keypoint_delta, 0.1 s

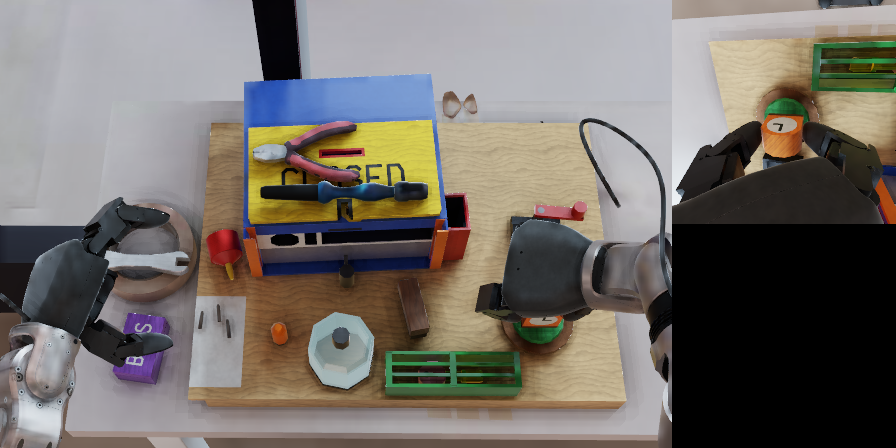R 191 824 316, 18 98 4, -98 18 4, 37, tips -12 54 128, -13 99 125, -47 34 57. L -166 744 317, 89 41 20, -3 -38 92, 95, tips 36 23 118, 36 134 125, 51 33 44. Camera 892, -1 89 45, 100 1 0

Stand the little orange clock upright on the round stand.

R502497502461507502534493500i500500500
